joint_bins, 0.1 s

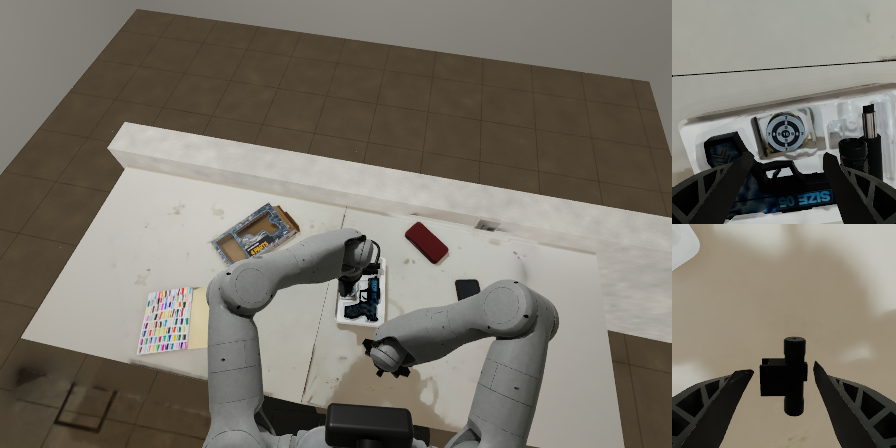R joints 18 -74 -57 -122 -156 -26 -31, 238 -88 22, -1 -2 -100, -54 -84 3, 55. L joints -10 -77 37 -76 132 -34 50, 456 30 91, 0 -3 -100, 98 -20 1, 60. Camera 77 49 1173, 48 3 -88, 8 -100 1

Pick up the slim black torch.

127 128 128 128 128 128 128 155 128 128 128 128 128 128 128 188
